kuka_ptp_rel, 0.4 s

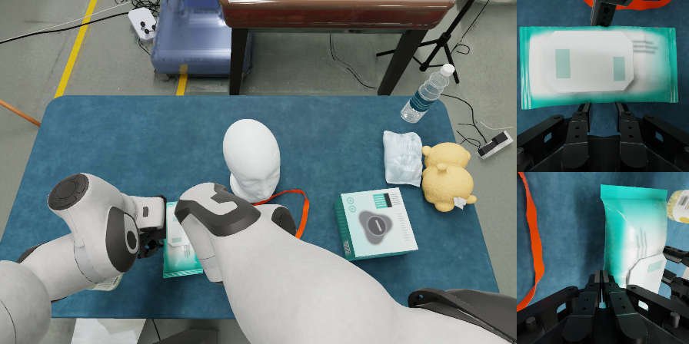R joints 35 17 12 -136 103 162 72, 367 148 78, 9 60 -80, -21 79 57, 1. L joints 24 -8 -23 -163 -24 152 58, 348 258 92, -3 -14 -99, -98 -17 5, 26. Camera 214 -10 864, 39 2 -92, 5 -100 0

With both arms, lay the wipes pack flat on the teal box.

R: PTP_REL {A1 -1.57, A2 -4.06, A3 -0.19, A4 -4.13, A5 -2.42, A6 -2.76, A7 0.35}
R: GRIP(0.2)
L: PTP_REL {A1 -1.88, A2 -3.06, A3 -1.30, A4 -1.46, A5 -2.78, A6 -0.60, A7 -2.05}
L: GRIP(26.2)
